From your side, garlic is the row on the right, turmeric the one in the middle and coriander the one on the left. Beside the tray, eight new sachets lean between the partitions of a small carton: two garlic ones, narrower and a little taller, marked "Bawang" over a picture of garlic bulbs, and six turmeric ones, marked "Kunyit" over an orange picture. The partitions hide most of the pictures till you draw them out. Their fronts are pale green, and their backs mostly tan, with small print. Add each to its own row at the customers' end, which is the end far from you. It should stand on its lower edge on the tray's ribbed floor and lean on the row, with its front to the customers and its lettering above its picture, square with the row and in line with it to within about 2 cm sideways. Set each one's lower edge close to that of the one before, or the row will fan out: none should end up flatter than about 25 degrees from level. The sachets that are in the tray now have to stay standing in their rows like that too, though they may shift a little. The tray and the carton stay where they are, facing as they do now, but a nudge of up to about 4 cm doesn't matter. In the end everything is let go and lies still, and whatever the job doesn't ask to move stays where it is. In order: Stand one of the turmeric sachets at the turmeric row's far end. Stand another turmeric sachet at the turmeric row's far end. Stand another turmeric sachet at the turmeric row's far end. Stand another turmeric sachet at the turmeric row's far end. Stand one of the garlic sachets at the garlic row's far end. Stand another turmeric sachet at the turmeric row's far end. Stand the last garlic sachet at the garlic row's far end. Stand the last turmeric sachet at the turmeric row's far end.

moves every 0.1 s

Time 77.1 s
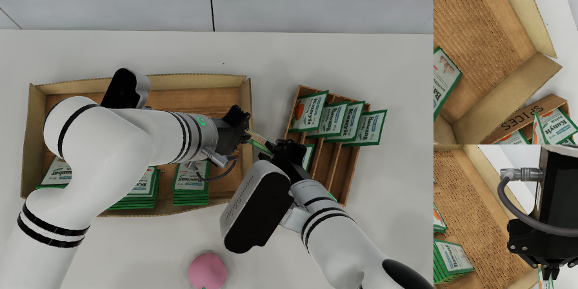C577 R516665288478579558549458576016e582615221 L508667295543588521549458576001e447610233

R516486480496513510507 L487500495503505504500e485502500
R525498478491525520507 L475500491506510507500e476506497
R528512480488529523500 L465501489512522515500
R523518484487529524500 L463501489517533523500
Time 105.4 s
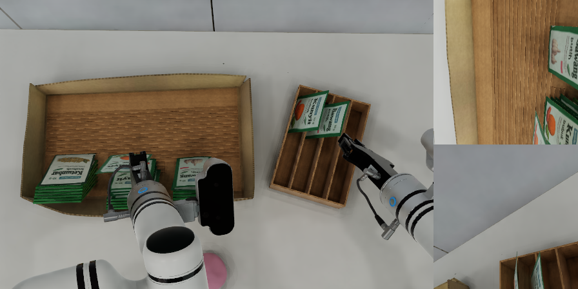C577 R551688298477573564583550474023e580634193 L462686287469583546502549413002e439606236

R492517518 L501524501
R490518520 L503525502
R490515517501500501494 L502521502
R491511514501500501494 L503516502
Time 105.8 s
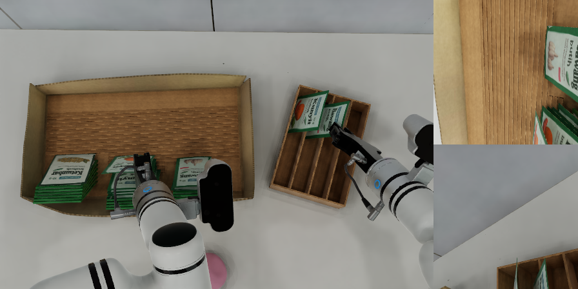C577 R549695304477573564583550474019e577633199 L462695288469584545502548413002e441609234

R493506508500500500489e503495510 L502510501500500500514
R496501504500500500490e507495507 L502505500500500500507
R502498504501500500492 L502502500
R503499502501500500495
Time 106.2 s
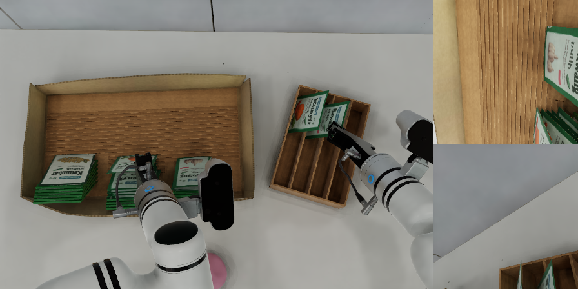C577 R548696306476573564583550474004e578631201 L462697289469583545503548413008e442610234

R500499501500500500495
hold
hold
hold
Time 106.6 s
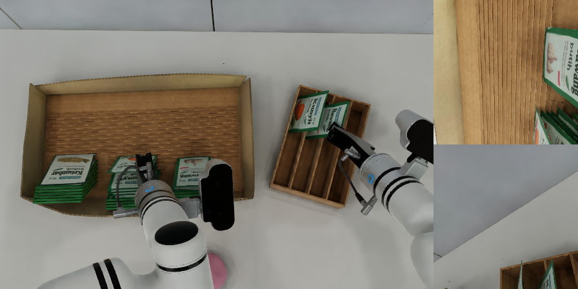C577 R548696306476573564583550474002e579631201 L462697289469584545502548413007e442610234

hold
R501499500500500500504
hold
R503491499 L502488494
R506482498 L504475489
R510471498 L506461485503490491500
R512467497 L506454483505480482500
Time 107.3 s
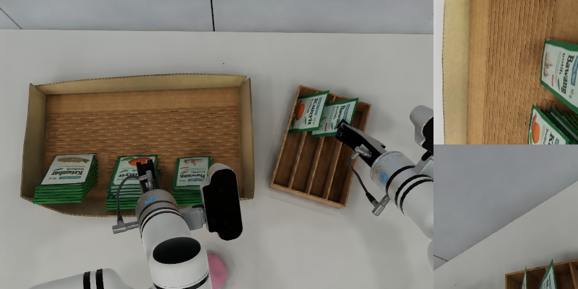C577 R550688305476573564582550474002e582630201 L467685283474585545516550415007e438608235

R515459497 L508459487506471475507
R517454495500499499500 L510466492506464470507
R505455492504486488500 L515474497503462468509
R492458489507475477500 L516478501500462468506e495518488
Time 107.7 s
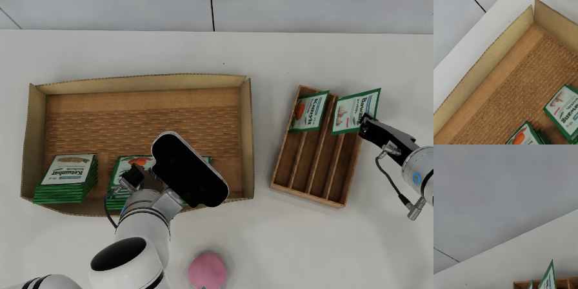C577 R553670302476574563590541486002e590625203 L473671281491591541574533442016e432609233

R477474488508471474500 L519482503498461468508e504519488
R470488489509470474500e499493513 L522486503496460468505
R466498488508470475500e493496513 L523488505493461469507
R464500489508471477500 L524489507490462470505
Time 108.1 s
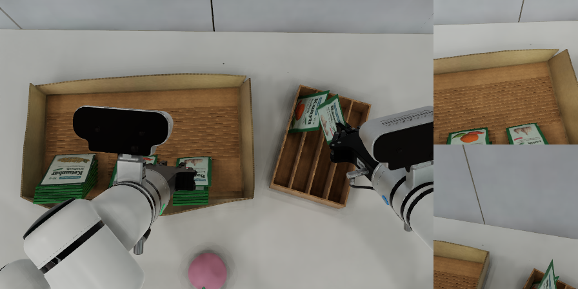C577 R541666297478576561595503531002e591620209 L482665283513593534599488496024e435614230

R464501489507470477500 L526490509487461471500
R466499491508470476500 L529490511486462472500
R462498491508470476500 L533489513484462473500
R458499489508469477500 L536489515481462473500
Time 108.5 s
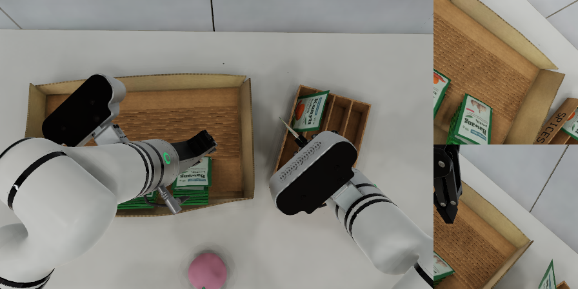C577 R526667293479578558567468567002e587616217 L494661288533591525571459557026e442614231

R461499490506478484500e476497518 L535488515485473480500
R467500490503487490500e475503512 L532488514490483487500
R480501493501493496500 L520491508495492493500
R491500497 L507496502
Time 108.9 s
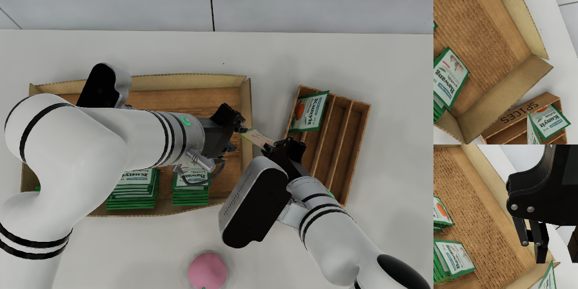C577 R516667290479579558550458576002e580615222 L504657292542588521550458576026e449610234

hold
hold
hold
L504512503
L508525506
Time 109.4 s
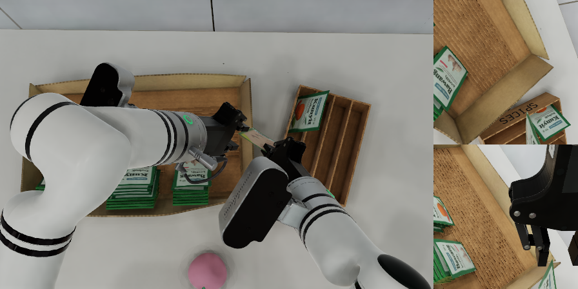C577 R516667290479579558550458576002e580615222 L505660293542588521549458576026e449610233

L510528505500500501494
L510524505500500500494
L508513503500501500488
L503505501500500500488
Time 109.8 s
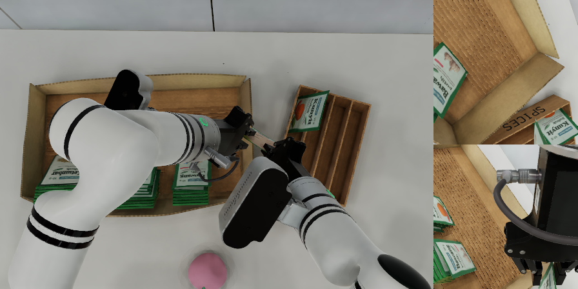C577 R516667290479579558550458576002e580615222 L508668295542588521550458576016e451611232

L502500501501500500490e494498502
L500500500500500500492e494498502
L498499502500500500494
L498500502500500500495
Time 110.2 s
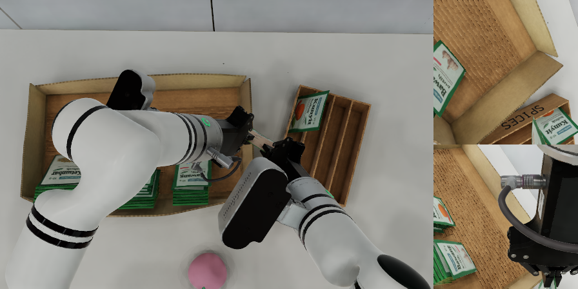C577 R516667290478579558550458576002e580615222 L509668295542588521550458576002e450610233

hold
hold
hold
L498500501501500501504
hold
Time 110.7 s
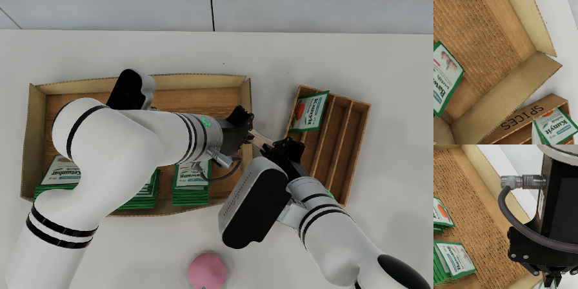C577 R516667290478579558550458576002e580615222 L509668295542588521550458576001e450610233

hold
hold
hold
R500501499500500499515
R500501499500500499515
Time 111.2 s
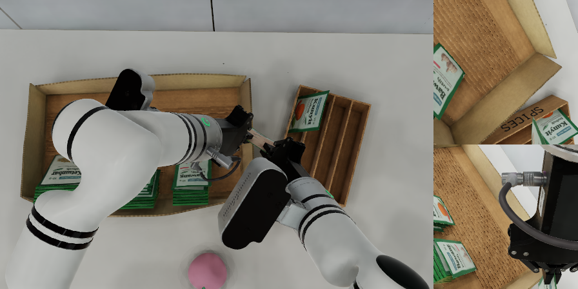C577 R516668290479579558549457576009e580615222 L508668295542588522550458576001e450610233

R500499500500500500511
R498497500 L502499499
R501487492
R505477485 Le493497503
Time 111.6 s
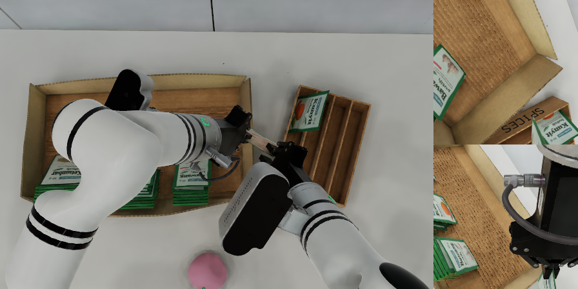C577 R517665287479579557549458576016e581615222 L508669295541588521550458576001e449611233

R520486492497512510507 L493499495506511506500e487499502
R534500501493524519507 L482498493512522512500
R537514507490530523500 L480501491515531518500
R530518509490531525500 L483502493517537522500
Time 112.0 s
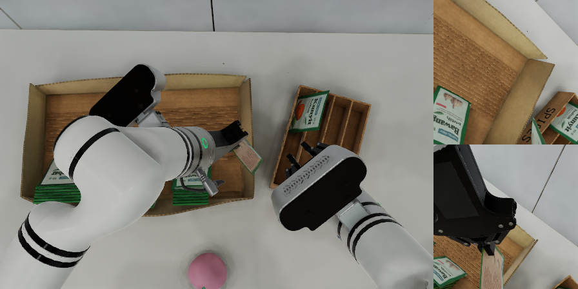C577 R529665288477578558581482556022e587620213 L503669292532591525581460543001e445610233

R525520509489531526500e496527468 L486501495516539524500
R522520509488531526500e490525472 L486501495514539525500
R519522509488531527500 L488501496512540525500
R518522511488531527500 L488502497510541525500
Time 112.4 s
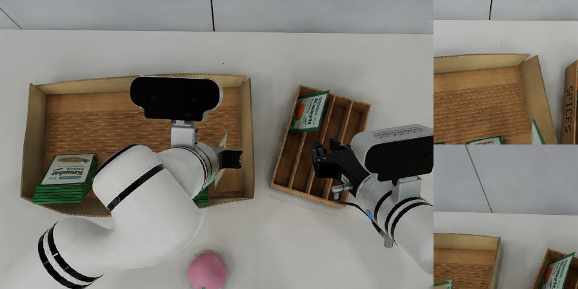C577 R539673293474578557597523512022e584628203 L497670289515594530598491480001e444607235

R517527515488531526500 L489502497508541526500
R514530518488530525500 L490503497506541526500
R504529518492519517500 L492505497504541527500
R495526519497509508500 L491507498502540528500
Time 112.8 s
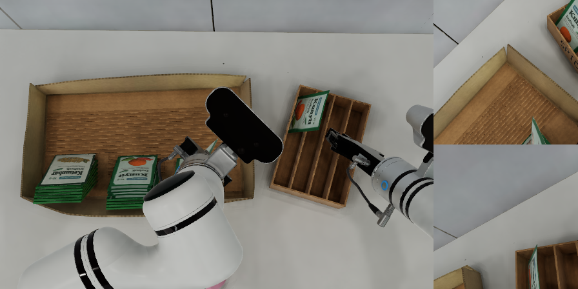C577 R545685299472578556584548475022e579631202 L492673288497594535563529428001e447602237

R492512512500503504500 L493509498499540528500
R496502505 L495512497497540528500
R499498503e507496503 L499518499497530520500
R499499502e508496503 L501523501497520513500
